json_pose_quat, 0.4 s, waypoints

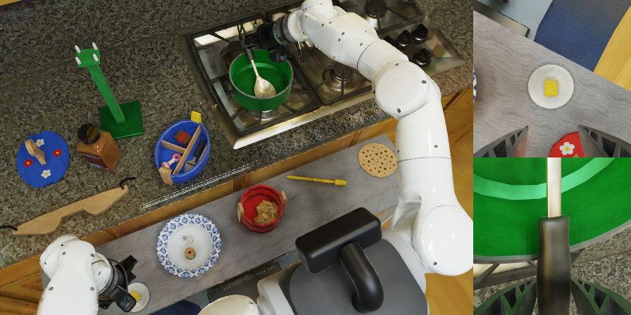R 744 -195 140, 62 37 -69, -19 92 33, 23. L 226 399 40, 0 1 -100, -44 90 1, 40. Camera 1 194 977, 42 -20 -89, -43 -90 0
{"right": {"position": [0.744, -0.195, 0.140], "rotation": [0.346, -0.031, 0.918, 0.191], "gripper": 0.023}, "left": {"position": [0.226, 0.399, 0.040], "rotation": [0.000, 0.224, -0.975, -0.004], "gripper": 0.040}}

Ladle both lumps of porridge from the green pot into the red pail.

{"right": {"position": [0.743, -0.193, 0.138], "rotation": [0.344, -0.031, 0.919, 0.191], "gripper": 0.040}, "left": {"rotation": [0.001, 0.224, -0.975, -0.003]}}
